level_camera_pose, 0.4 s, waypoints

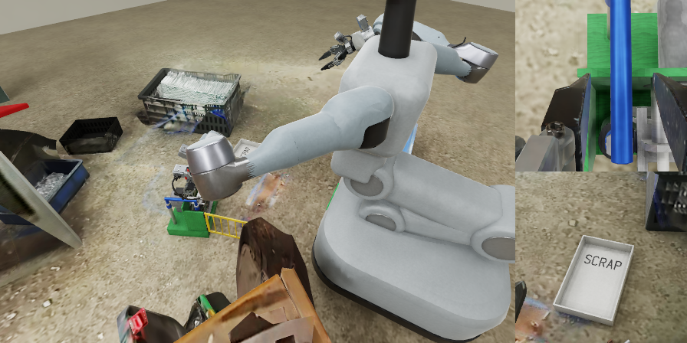R 281 548 1225, -81 58 6, 7 -1 100, 101. L -291 831 693, -49 87 4, 9 1 100, 32. Camera 1090, 0 71 70, 100 0 0
R570637556419558506507499600101 L427708423451587504509501600032

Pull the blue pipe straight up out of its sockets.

L422716424450587504508500600032
